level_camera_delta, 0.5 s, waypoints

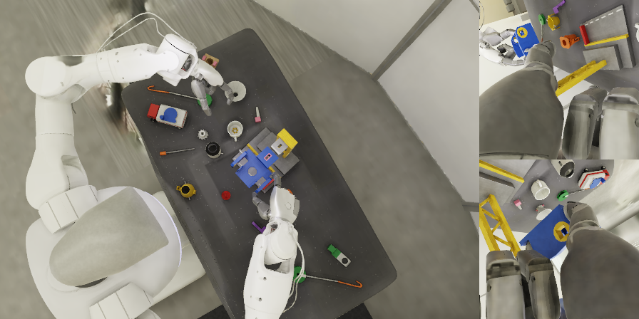R 73 1057 76, -34 86 37, -73 1 -68, 60, tips -54 -63 199, -53 -135 198, -23 -77 97, -4 -81 91, 15 -88 82. L -80 1030 337, 8 73 -68, 68 46 57, 71, tips -53 59 200, -53 144 199, -21 75 100, -1 76 94, 18 83 84. Camera 1322, 0 99 16, 100 0 0

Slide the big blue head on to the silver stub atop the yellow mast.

R503501501499500499457t500501500 L500500500500500500499t500500500i500500500
